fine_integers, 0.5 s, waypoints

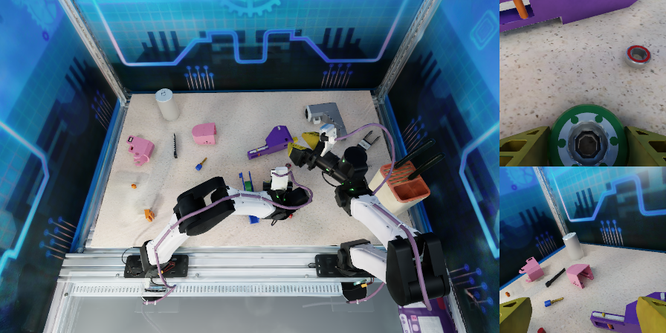R 320 -144 251, 69 72 -1, 68 -66 -30, 69. L 291 -94 20, 81 0 -58, 0 -100 0, 50. Camera -164 -8 951, 49 1 -87, 0 -100 -2
32034,-14413,25124,-17660,-4453,-15333,6931,29097,-9407,1952,27905,14,14327,4963

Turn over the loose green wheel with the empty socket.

32037,-14412,25113,-17678,-4444,-15311,7094,29197,-9197,1980,27882,173,14519,4003
